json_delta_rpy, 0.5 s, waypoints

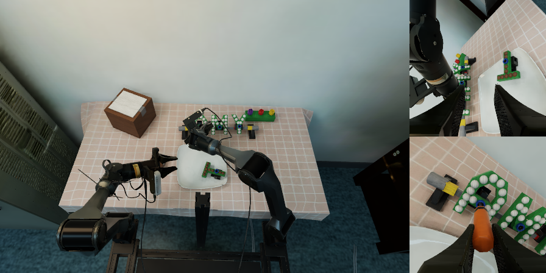R 416 16 128, 69 -3 -72, 40 -82 41, 20. L 205 109 208, 38 -87 -32, -64 0 -77, 34. Camera -190 -1 1019, 54 -1 -84, 1 -100 2

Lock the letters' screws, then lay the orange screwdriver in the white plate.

{"right": {"position": {"x": -16.4, "y": -1.8, "z": 27.1}, "rotation": {"roll": 0.7, "pitch": -0.7, "yaw": -0.4}, "grip": 0.00}, "left": {"position": {"x": 0.1, "y": -0.1, "z": 0.1}, "rotation": {"roll": -0.1, "pitch": 0.1, "yaw": 0.1}, "grip": 0.35}}
